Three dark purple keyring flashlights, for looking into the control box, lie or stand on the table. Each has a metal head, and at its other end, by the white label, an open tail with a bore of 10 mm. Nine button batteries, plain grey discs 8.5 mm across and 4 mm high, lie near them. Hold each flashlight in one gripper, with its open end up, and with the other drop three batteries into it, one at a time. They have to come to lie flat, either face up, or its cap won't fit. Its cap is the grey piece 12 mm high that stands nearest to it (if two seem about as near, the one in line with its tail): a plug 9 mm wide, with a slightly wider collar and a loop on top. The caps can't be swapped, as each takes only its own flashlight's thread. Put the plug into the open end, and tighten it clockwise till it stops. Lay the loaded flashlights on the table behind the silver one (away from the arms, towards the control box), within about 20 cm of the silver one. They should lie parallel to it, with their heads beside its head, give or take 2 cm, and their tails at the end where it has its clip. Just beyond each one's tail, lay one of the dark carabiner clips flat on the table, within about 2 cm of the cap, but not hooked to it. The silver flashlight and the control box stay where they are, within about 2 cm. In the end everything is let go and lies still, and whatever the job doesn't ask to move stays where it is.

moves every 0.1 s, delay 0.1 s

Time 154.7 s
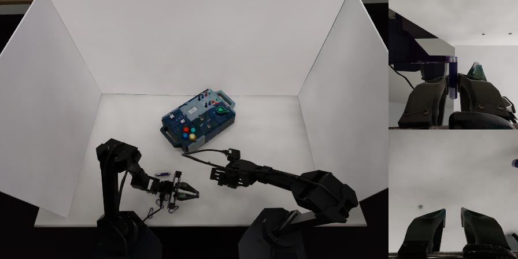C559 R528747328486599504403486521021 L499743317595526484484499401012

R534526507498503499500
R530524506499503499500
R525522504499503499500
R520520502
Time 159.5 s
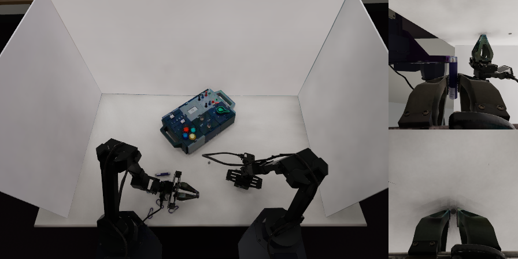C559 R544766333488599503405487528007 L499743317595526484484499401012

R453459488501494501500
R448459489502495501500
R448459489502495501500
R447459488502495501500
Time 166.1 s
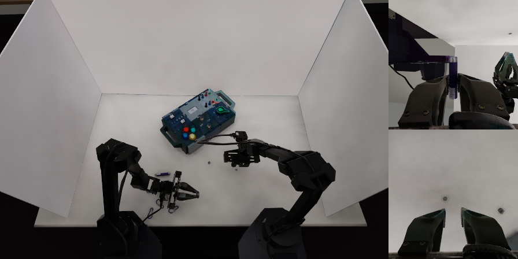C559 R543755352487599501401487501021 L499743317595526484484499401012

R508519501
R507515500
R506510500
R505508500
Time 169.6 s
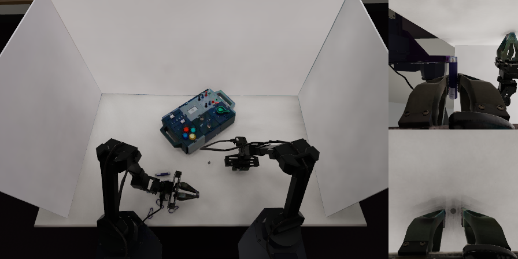C559 R545769353487599500401487500021 L499743317595526484484499401012

hold
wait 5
R500501500500500500486
R500501500500500500486
R499501500500499500493
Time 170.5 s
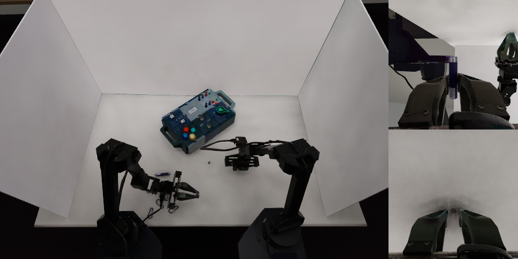C559 R545769353487599500401487501011 L499743317595526484484499401012

hold
hold
hold
R489486491499501500500
R480471483
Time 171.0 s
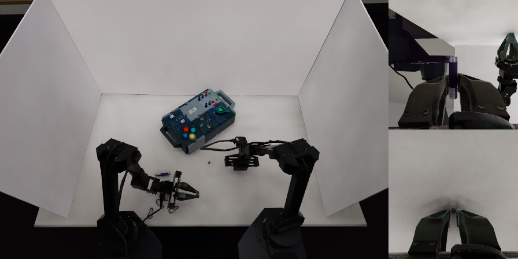C559 R545769353487599500401487501007 L499743317595526484484499401012

R467462477500502500500
R459463473501502501500
R457465471501503501500
R457466468501502501500
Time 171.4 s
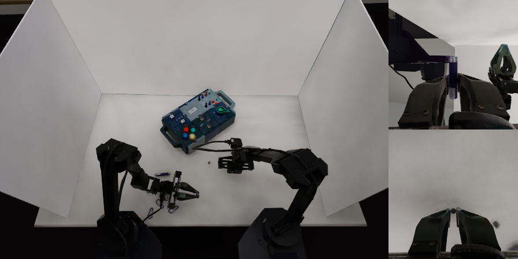C559 R535758345487599500401487506007 L499743317595526484484499401012

R458466468501502500500
R457466470501502500500
R457467470500502500500
R455464473501502501500
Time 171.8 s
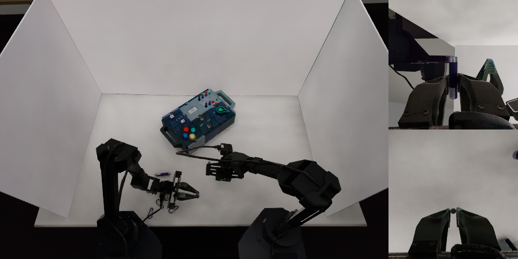C559 R522748333488599500401488511007 L499743317595526484484499401012

R454464473502503502500
R454463473502503502500
R460470477
R469477483501501501500
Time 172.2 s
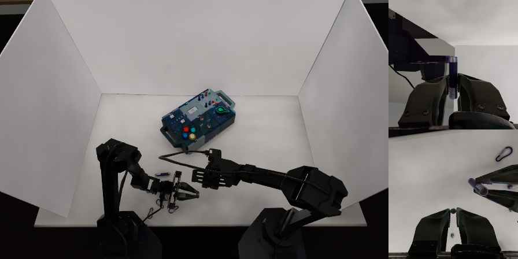C559 R508738323488599501402488515007 L499743317595526484484499401012

R476482489
R480486492
R484489493501501502500
R486491495
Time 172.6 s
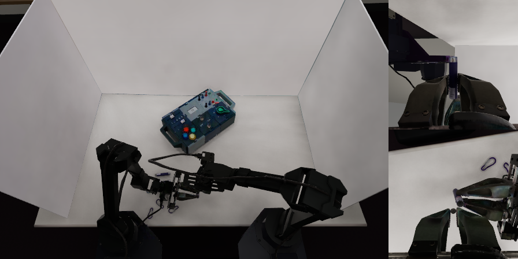C559 R502733318488599501402488517007 L499743317595526484484499401012

R489496498
R492500499
R494503500
R494504500
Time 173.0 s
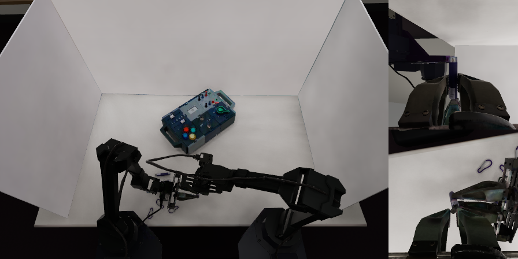C559 R500733317487599501402487518007 L499743317595526484484499401012

R495505499
R497504498
R498501498
R499500498
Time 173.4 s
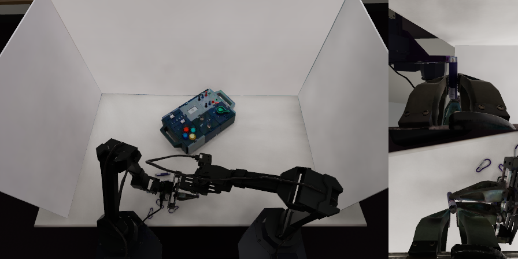C559 R499735317486599502403486518007 L499743317595526484484499401012

R498500498
R498499499
hold
R499498500
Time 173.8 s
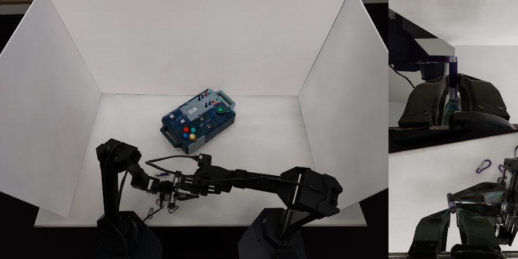C559 R499735317486599502403486518007 L499743317595526484484499401012

hold
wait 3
R499499501501500500514
R499499500501500500514
R499499501500500500509
